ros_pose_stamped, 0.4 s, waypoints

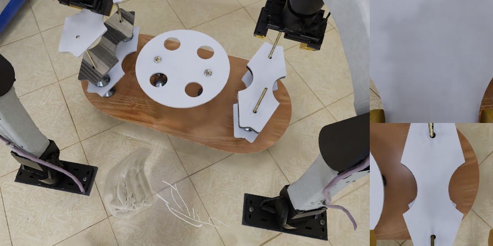R 336 -214 427, 29 -5 -96, -16 -99 0, 76. L 401 263 384, 34 -2 -94, -13 -99 -3, 61. Camera -101 -75 875, 41 8 -91, 18 -98 -1
right_pose: {position: {x: 0.3362, y: -0.2135, z: 0.4273}, orientation: {x: 0.986, y: -0.079, z: 0.147, w: 0.012}}
right_gripper: {position: 0.0761}
left_pose: {position: {x: 0.4011, y: 0.2625, z: 0.3840}, orientation: {x: -0.982, y: 0.068, z: -0.173, w: 0.004}}
left_gripper: {position: 0.0608}

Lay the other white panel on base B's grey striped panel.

right_pose: {position: {x: 0.3366, y: -0.2134, z: 0.4284}, orientation: {x: 0.986, y: -0.079, z: 0.148, w: 0.012}}
right_gripper: {position: 0.0765}
left_pose: {position: {x: 0.4044, y: 0.2618, z: 0.3753}, orientation: {x: -0.983, y: 0.073, z: -0.168, w: -0.006}}
left_gripper: {position: 0.0500}
